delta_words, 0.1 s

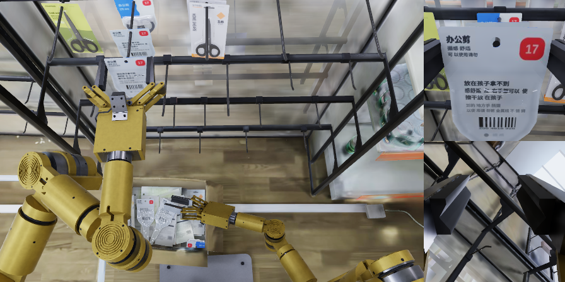R -161 1309 251, -94 20 27, -33 -71 -63, 44. L -182 659 421, -6 17 98, 100 1 6, 83. Camera 1909, -1 94 35, 100 1 0

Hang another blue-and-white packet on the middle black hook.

R right 0 open 2 L left 2 up 1 away 2 tipaway 0 close 13
